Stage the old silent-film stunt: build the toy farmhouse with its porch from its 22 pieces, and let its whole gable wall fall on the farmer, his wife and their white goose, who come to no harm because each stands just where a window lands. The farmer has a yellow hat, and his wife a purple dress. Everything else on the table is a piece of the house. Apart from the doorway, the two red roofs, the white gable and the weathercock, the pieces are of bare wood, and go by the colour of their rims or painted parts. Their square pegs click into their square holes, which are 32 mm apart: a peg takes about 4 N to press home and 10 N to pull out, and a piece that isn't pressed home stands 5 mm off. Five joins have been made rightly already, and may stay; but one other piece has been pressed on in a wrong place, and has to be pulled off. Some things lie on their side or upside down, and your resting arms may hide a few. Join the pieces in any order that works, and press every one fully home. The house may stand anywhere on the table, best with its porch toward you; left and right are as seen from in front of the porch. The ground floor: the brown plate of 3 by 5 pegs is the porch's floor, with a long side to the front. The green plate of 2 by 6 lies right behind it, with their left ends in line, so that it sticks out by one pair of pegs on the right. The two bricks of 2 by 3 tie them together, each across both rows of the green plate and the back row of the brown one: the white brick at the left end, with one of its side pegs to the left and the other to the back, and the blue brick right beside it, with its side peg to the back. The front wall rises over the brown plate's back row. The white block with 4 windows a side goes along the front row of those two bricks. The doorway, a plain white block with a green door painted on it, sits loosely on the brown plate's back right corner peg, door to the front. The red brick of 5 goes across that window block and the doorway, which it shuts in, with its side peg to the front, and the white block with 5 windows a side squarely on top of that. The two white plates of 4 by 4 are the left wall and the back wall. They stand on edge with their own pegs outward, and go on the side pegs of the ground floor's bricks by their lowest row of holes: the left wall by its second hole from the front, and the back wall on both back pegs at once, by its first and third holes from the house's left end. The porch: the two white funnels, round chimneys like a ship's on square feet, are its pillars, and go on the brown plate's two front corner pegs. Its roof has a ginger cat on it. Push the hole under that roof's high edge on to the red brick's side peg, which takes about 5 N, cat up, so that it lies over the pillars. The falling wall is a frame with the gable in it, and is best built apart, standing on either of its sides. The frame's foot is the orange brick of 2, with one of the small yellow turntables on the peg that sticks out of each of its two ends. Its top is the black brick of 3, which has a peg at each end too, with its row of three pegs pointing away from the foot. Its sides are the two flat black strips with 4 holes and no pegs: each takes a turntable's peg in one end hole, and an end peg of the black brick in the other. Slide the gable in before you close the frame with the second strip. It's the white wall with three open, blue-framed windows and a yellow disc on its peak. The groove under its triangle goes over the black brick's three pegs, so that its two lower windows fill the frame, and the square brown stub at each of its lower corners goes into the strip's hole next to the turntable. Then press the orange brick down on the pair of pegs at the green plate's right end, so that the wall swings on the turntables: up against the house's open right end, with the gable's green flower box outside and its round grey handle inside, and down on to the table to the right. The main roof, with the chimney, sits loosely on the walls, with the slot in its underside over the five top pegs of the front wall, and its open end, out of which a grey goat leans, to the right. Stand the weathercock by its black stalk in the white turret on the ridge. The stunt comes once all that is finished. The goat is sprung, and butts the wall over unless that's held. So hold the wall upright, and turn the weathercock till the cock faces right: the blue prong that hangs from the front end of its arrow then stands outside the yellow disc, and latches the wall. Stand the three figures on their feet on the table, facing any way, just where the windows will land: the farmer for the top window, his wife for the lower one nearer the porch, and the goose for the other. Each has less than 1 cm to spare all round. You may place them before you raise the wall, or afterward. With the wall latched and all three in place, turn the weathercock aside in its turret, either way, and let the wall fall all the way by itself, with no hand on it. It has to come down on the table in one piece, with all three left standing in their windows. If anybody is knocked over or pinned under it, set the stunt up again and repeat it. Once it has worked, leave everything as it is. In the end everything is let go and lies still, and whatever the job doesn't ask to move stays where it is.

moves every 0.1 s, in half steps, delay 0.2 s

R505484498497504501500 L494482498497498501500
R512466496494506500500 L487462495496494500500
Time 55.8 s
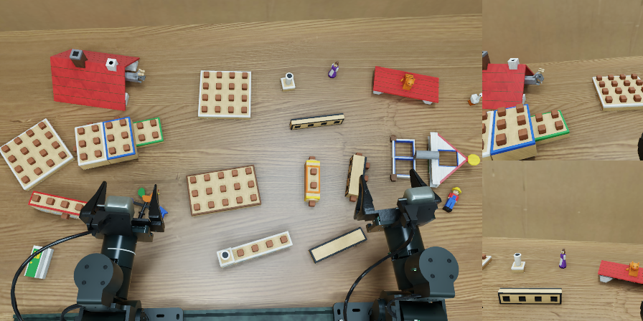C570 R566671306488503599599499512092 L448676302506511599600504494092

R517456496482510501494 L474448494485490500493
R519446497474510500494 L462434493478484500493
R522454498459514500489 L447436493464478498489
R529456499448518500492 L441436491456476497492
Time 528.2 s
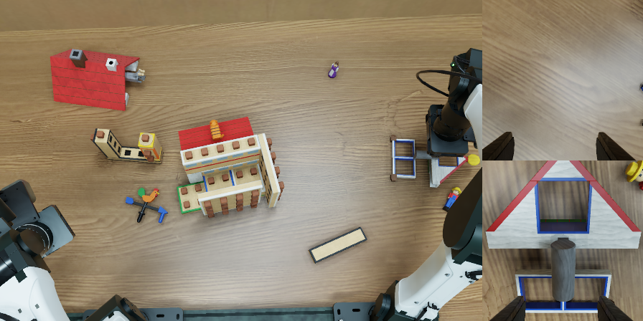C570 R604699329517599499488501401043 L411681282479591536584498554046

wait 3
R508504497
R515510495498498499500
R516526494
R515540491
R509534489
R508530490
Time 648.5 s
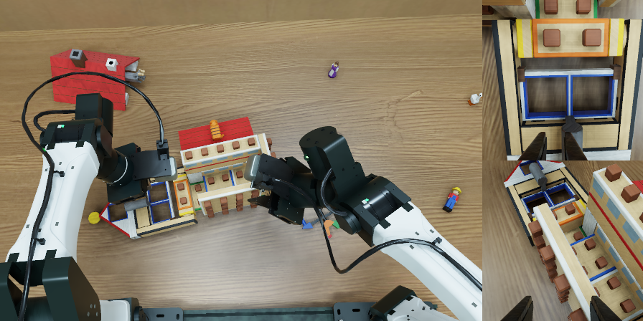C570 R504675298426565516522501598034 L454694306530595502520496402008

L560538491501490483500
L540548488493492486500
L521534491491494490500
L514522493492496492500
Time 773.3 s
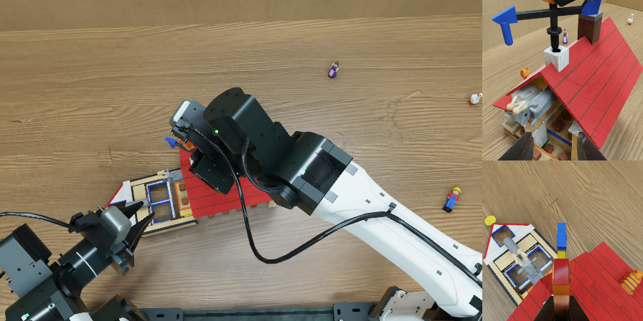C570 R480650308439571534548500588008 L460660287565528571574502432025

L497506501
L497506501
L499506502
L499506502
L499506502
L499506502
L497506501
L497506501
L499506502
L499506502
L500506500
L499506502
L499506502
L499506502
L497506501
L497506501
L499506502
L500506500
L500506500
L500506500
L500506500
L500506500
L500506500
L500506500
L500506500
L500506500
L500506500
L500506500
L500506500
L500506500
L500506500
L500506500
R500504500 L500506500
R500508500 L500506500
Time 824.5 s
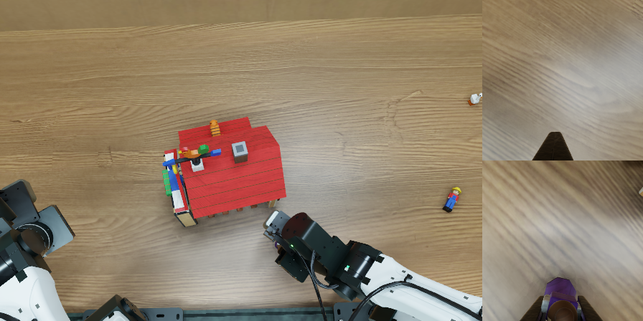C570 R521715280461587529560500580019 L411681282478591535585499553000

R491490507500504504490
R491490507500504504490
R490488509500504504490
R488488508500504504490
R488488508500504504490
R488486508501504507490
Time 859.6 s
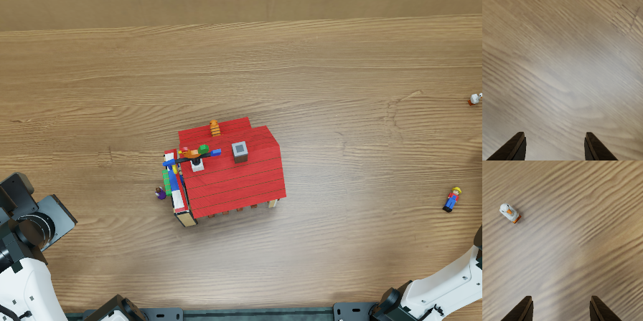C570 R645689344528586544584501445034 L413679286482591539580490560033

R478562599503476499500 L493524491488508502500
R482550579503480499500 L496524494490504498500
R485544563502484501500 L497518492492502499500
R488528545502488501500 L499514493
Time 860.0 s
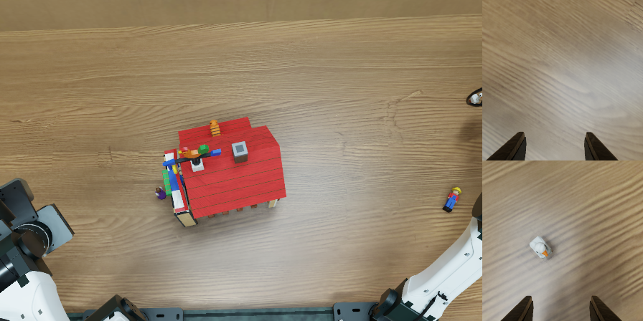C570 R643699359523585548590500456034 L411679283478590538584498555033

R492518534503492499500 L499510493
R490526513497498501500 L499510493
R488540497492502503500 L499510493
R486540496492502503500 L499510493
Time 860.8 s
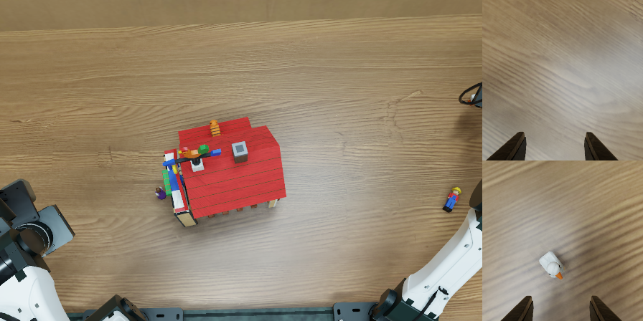C570 R642704363521585548591500459034 L411681283479591536584498554033

R487534499494500504500
R487536499494500504500
R487534499494500504500
R487534499494500504500
R487534499494500504500
R487534499494500504500
R487534499494500504500
R487530499494500504500
R491520501
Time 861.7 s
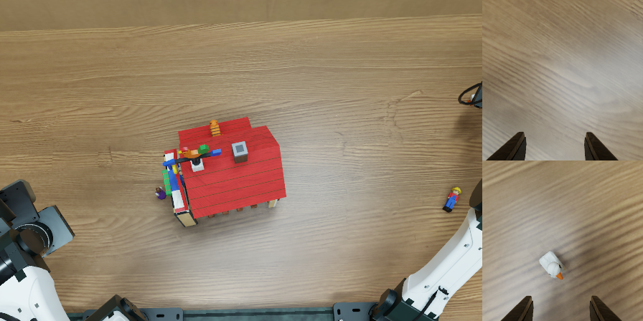C570 R642705363521585548591501459034 L411681282479591536584498554033

R497506501
hold
hold
R509478504503494499500
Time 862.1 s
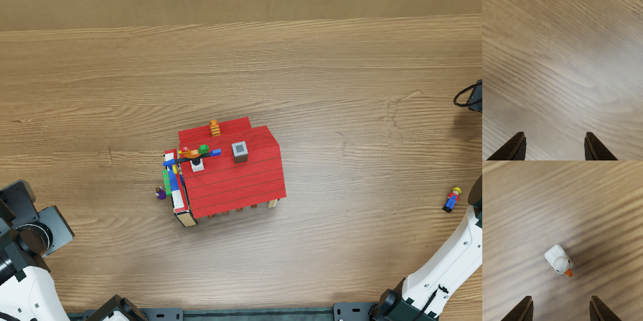C570 R641708363520586546591501459034 L411681282479591535584499554033

R517458507505486498500
R521442507505470498500
R525428508507454494500
R526434504509446493500
R522444505509438493500
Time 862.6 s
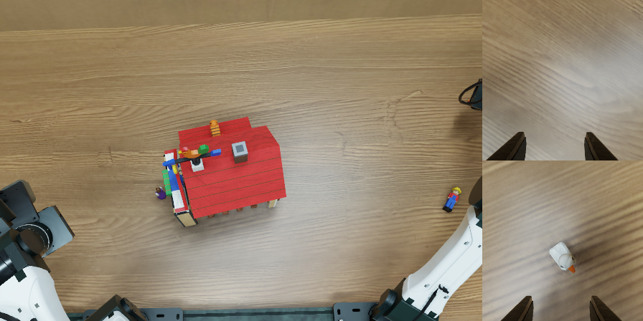C570 R641705363516587546594501466034 L411681282479591535584499554033

R512464507509444495500
R508476512509452495500
R506482518510466496500
R509482521511478494500
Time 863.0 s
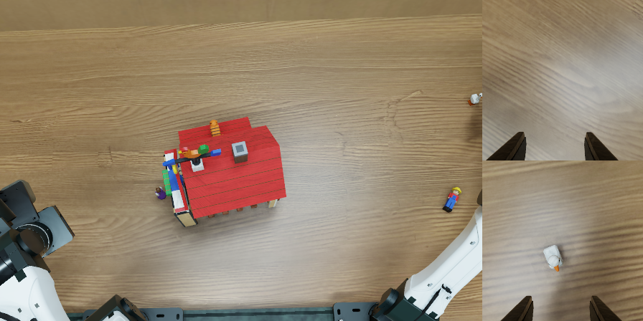C570 R644699362505587549599501489034 L411681282479591535584499554033

R501496509505490498500
R493510501499496502500
R494508500
R497508497
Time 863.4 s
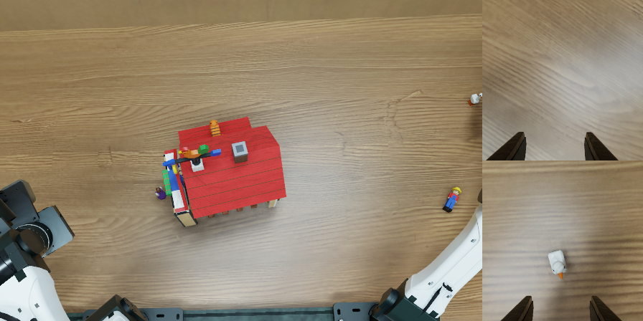C570 R644700364501586550600500498034 L411681282479591535584499554033

R497508497
R498506499
R498504499
hold
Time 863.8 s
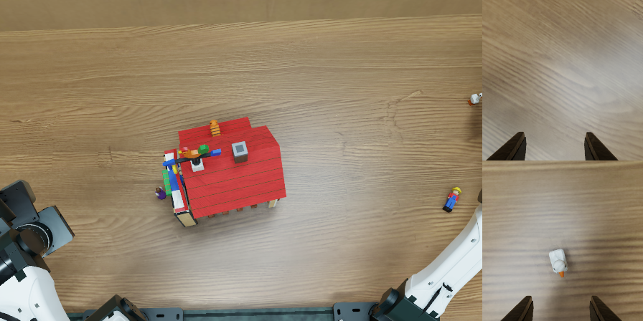C570 R643701363501587550600500498034 L411681282479591535584499554033

hold
R504492510503498497500
R510482522509498495500
R511496531509498495500
R509508536507498494500
R503518538505498498500
R500520537
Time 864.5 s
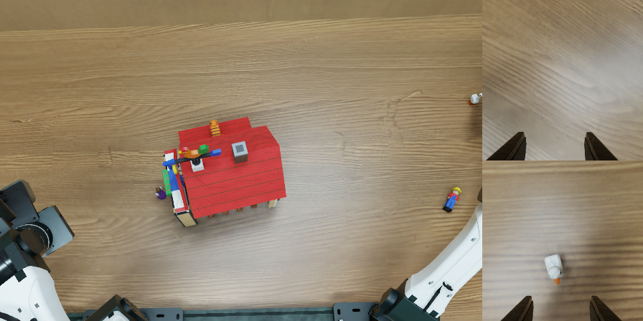C570 R644702365502586551600499499034 L411681282479591535584499554033

R503508529
R507496525506500496500
R509488525507500494500
R508490518506500496500
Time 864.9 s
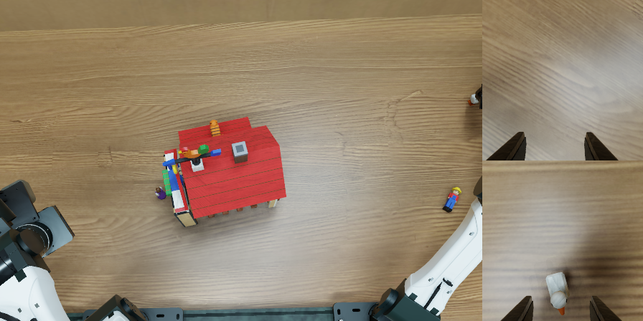C570 R643709368500586550600500500034 L411681282479591535584499554033

R502494512503500499500
R500498506
R498500504500502500500
R496506500499502502500
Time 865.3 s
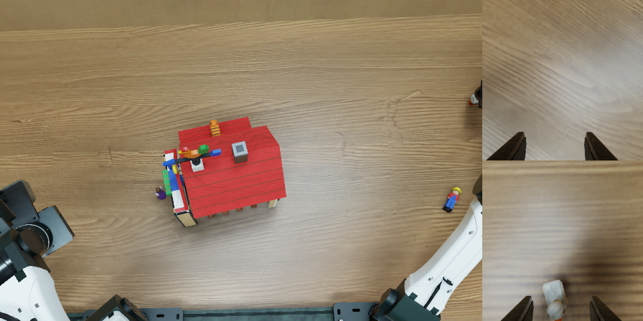C570 R644710369501586551600499500034 L411681282479591535584499554033

R495510496
R494510498
R496504498
R497496501
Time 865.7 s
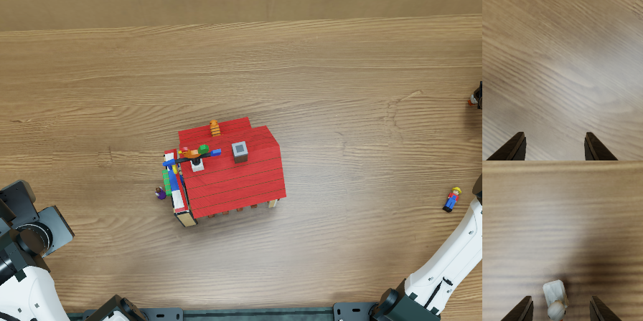C570 R644711369501586551600500500034 L411681282479591535584499554033

R497496501
R497496501
R499494502
R499494502
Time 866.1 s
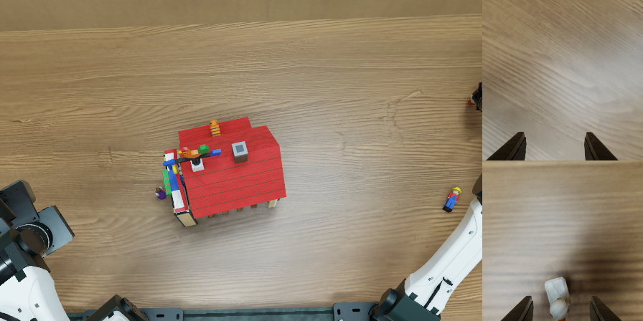C570 R643712369500587550600500499034 L411681282479591535584499554033

R499494502
R498494504
R498494504
R498494504
R499494502
R499494502
R499494502
R499494502
R499494502
R499494502
R499494502
R499494502
R499494502
R499494502
R499494502
R499494502
R499494502
R499494502
R502494501
R502494501
R502496501
R502496501500500500467
R502494501500500500467
R502494501500500500490
R502494501500500500493
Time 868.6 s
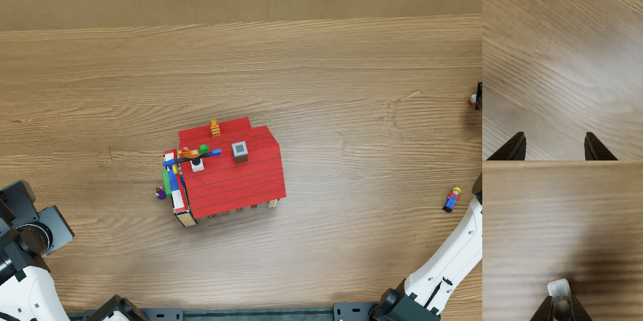C570 R643712369500586550600500499010 L411681282479591535584499554033

R502494501500500500493
R502494501500500500493
R502494501
R504494502
R503494503
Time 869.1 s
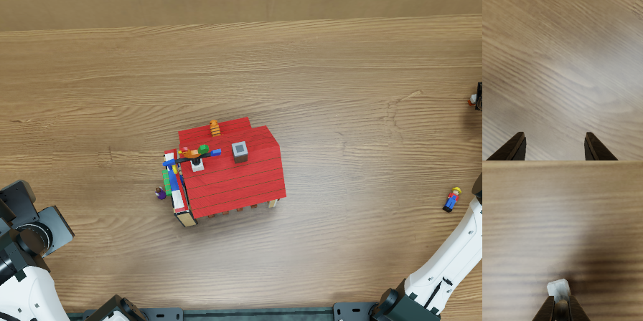C570 R643712369500587550600501499009 L411681282479591535584499554033

R505494504
R505494504
R505494504
R503496503
R503496503
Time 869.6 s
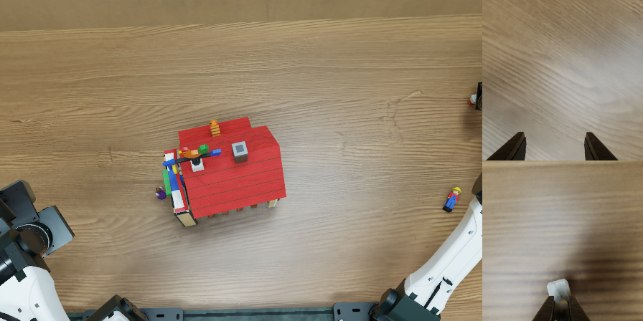C570 R643711369500587550600501499009 L411681282479591535584499554033

R503496503
R503496503
R503496503
R503496503
R503496503
R504498502
R504498502
R504498502
R503498503
R504498502
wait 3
R506454507507500494493
R509410515513500490493
R488416508507498494493
R467430501503498497493
R436432508
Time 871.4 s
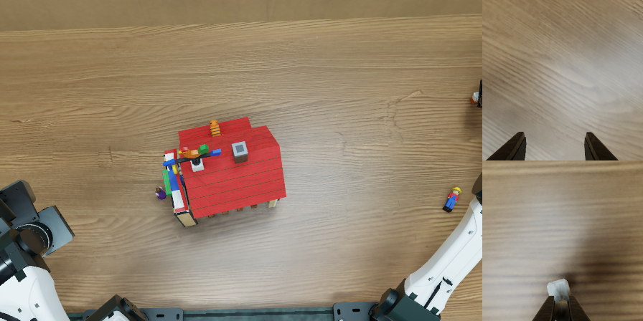C570 R643709369500586550600500499009 L411681282479591535584499554033

R414432514506498496493
R386440509503498497493
R374450506503498499493
R370460494
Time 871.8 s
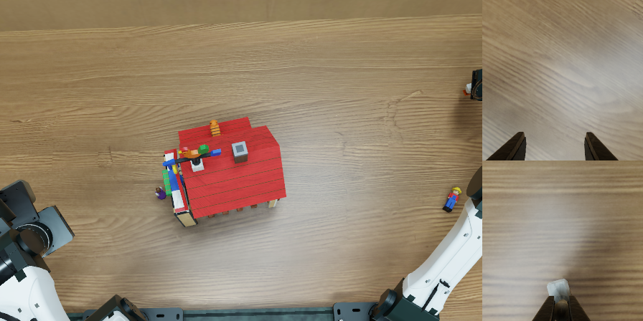C570 R633702371500586550600499502009 L411681282479591535584499554033

R373466488502500501493
R374472474
R379472469503502499493
R379474458
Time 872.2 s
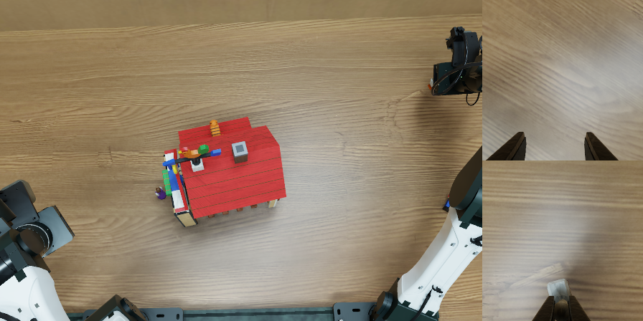C570 R610698372497587550600500506009 L411681282479591535584499554033

R381476452503502499493
R385482443
R390486437502504501493
R396492428502504501493
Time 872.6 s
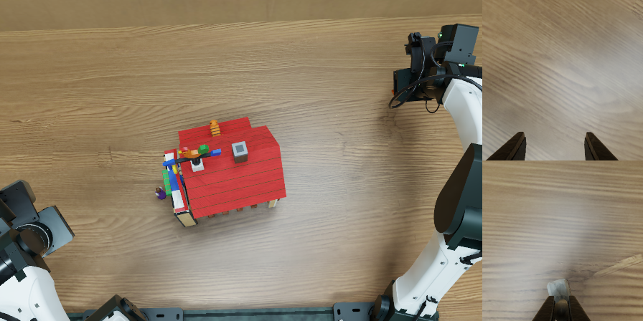C570 R587696366495587550599500510009 L411681282479591535584499554033

R400494423504504500493
R406500413504504500493
R411504406504504502493
R425512406504504502493
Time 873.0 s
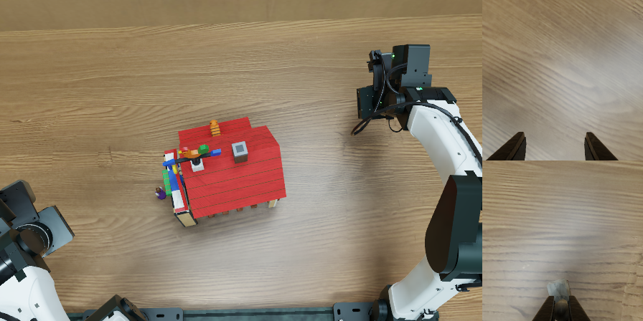C570 R567696355493586550599501513009 L411681282479591535584499554033

R436518410506506502493
R454526424504506502493
R470534437504506502493
R490550457498508499493
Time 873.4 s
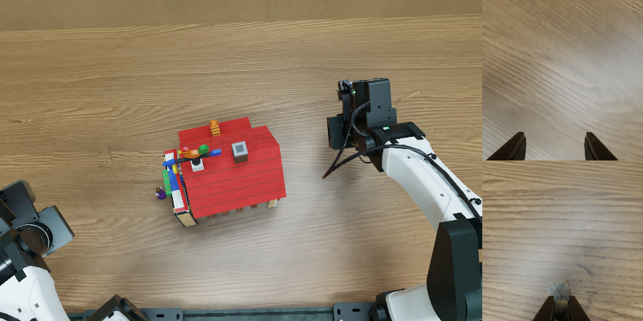C570 R552699341490585551599502516009 L411681282479591535584499554033

R501564466491508496493
R507550477492506494493
R508544482492504494493
R509530484495504496493
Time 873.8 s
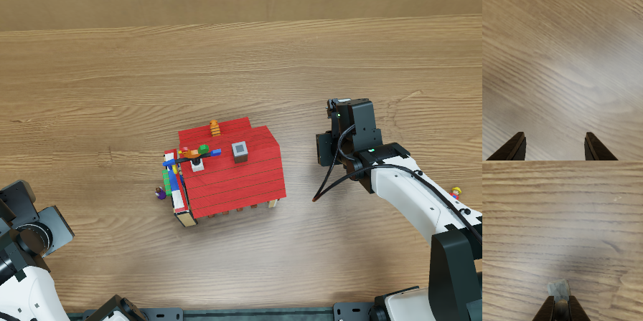C570 R548704336490585551599503514009 L411681282479591535584499554033

R508522486
R507522483
R507522483495502496493
R506520485
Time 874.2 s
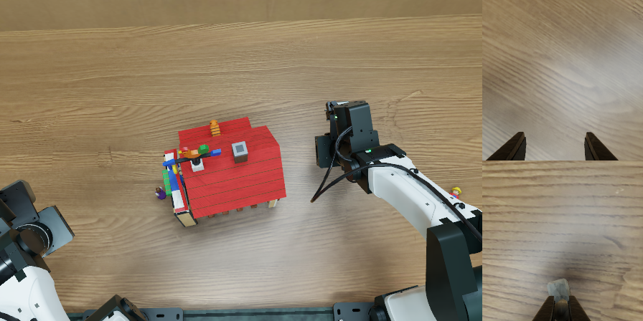C570 R548706335491586551599502513009 L411681282479591535584499554033

R508520486
R508520486
R508520486
R508520486
R508520486
R505516487
R503510493
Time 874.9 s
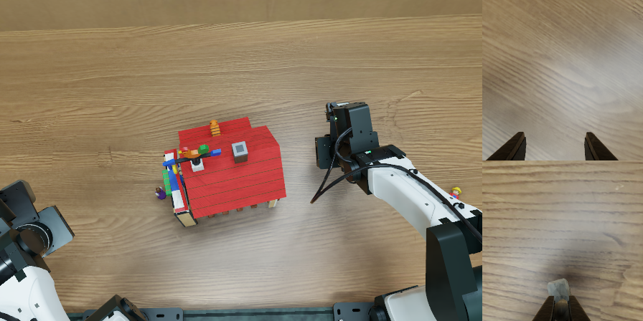C570 R548707335492586550599502513009 L411681282479591535584499554033

R502504496
hold
hold
hold
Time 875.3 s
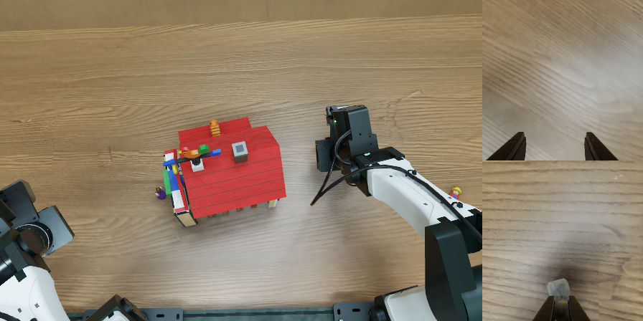C570 R549709334493587549599501513009 L411681282479591535584499554033

hold
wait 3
R500504500
R500510500
R500514500
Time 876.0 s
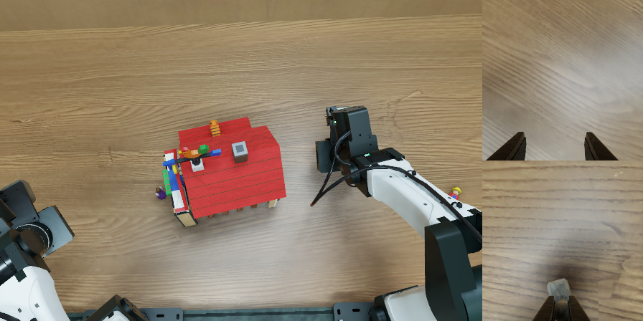C570 R549709333493587549599501513009 L411681282479591535584499554033

R499518497
R499512497
R501506498
hold
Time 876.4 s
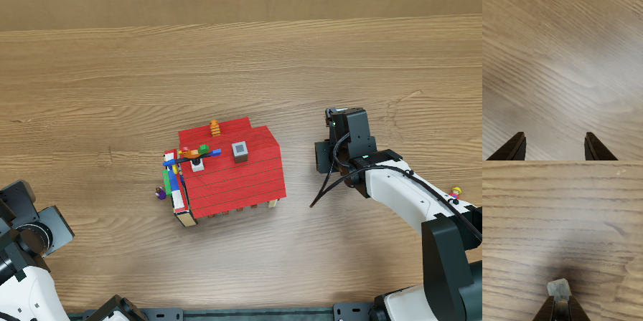C570 R549711333493587549599501513009 L411681282479591535584499554033

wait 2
R500500500500500500518
R500500500500500500518
R500500500500500500513
hold
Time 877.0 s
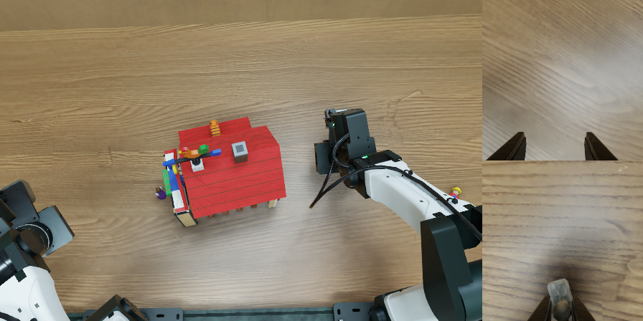C570 R549711333493587549599501513019 L411681282479591535584499554033

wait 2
R502482496502500501500 L503480508500500504500
R501462492504500502500 L505460513501498509500
R512448488506502502500 L519440523500500511500
R519432486510506502500 L530428532501502513500
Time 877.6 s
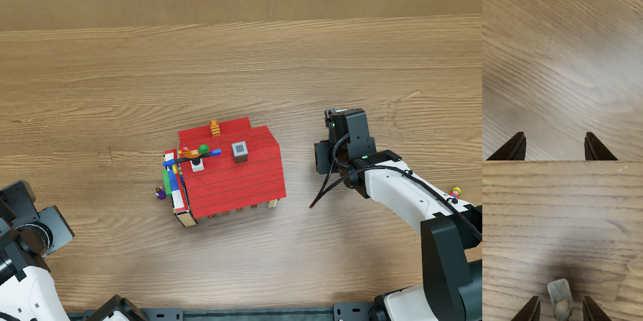C570 R549711333493587549599501513026 L411681282478591535584500553033

R535414495512512503500 L546420541502502516500
R548402500514518504500 L552412546501502518500
R578408505514528504500 L554408557505498519500
R597410506514534504500 L550412567509496519500
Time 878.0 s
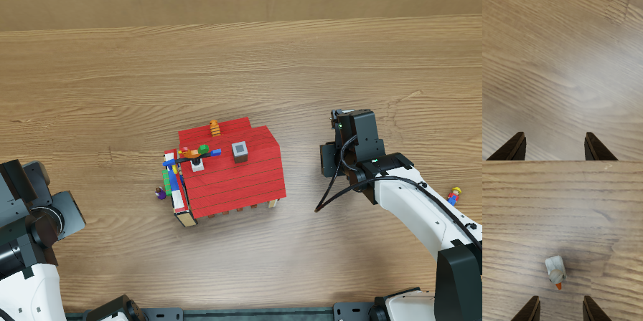C570 R552704329494587549599501511026 L419671288476590535589506546033

R616424497510540502500 L548424577514494519500
R625432487509544499500 L548432583515492517500
R627434477511546500500 L555440592518494514500
R627434471511546500500 L560444599521494511500
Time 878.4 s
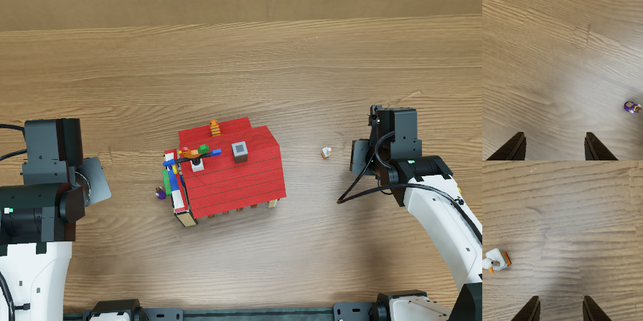C570 R568696326504587549600501491026 L431658300471587540591513539033

R622436458509546499500 L570450597522496509500
R617438449507546499500 L580454594522496509500
R610436440509548499500 L589462583523498507500
R608436433510548498500 L596466577523498507500
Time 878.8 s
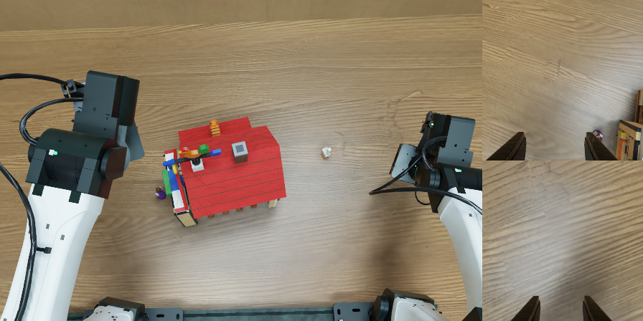C570 R589691318516588545594500465026 L443652316468582547592515537033

R598436422510550498500 L600470568524498506500
R592440415508550497500 L606472564524500504500
R581440406508552497500 L609478554523500503500
R575442399509552495500 L614480548523500501500
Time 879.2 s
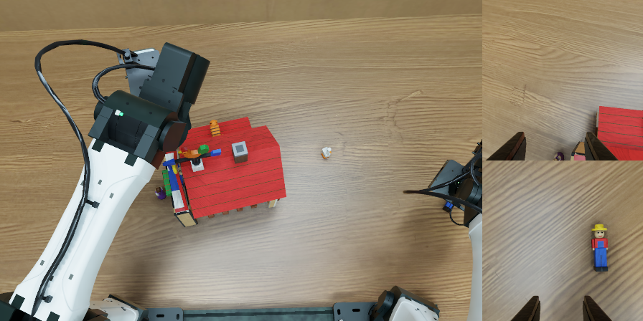C570 R606687304528589537580500440026 L461649329468577555593515533033

R560442393509554495500 L619484537524500499500
R551444389507554494500 L620488529524500499500
R536450404508544497500 L623490521525502497500
R524454421509534495500 L624492515525502497500
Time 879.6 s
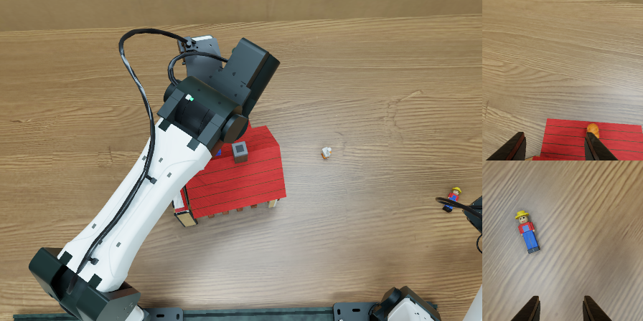C570 R616683287536589528561501421026 L479649335470573562594514530033

R514460445509522495500 L624496504525502497500
R508464464509514495500 L626498499526502496500
R503490482502508501500 L626502490525502493500
R501514492495504507500 L624502484525502493500
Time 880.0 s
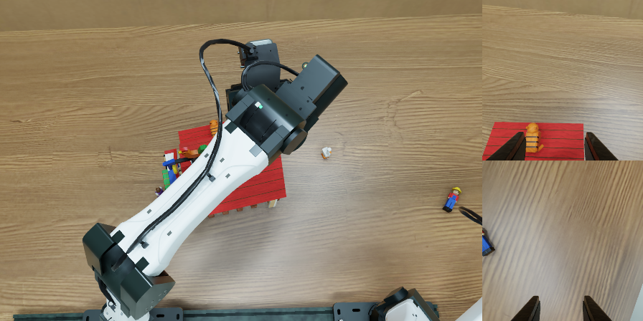C570 R620679271541589518538501407026 L503650337475566571596510525033

R499514497495502507500 L621504475525502493500
R499508497 L620508468524504490500
R498500495 L617512458524504490500
R497496497 L614512455524504490500
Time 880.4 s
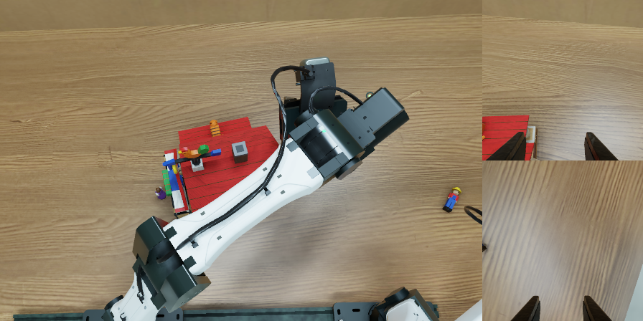C570 R621681269539591515535500406026 L524653333481559578598505520033

R497496497 L605524455522504490500
R497496497 L598534458520502489500
R497496497 L573570470514500497500
R497496497 L557600478510498502500
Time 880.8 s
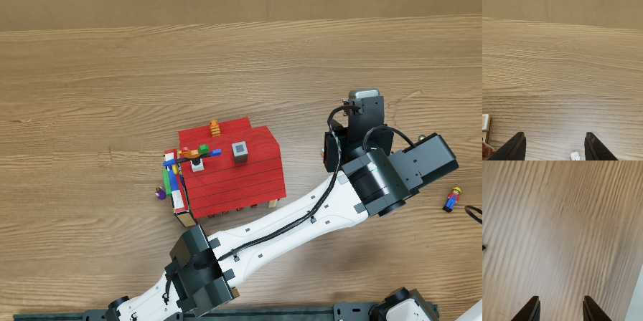C570 R621681269539591515535500406026 L544657325489553584599499514033

R499496497 L531626487506498507500
R499496497 L518640494504498510500
R499496497 L500646500499498513500
R499496497 L488648502496500514500
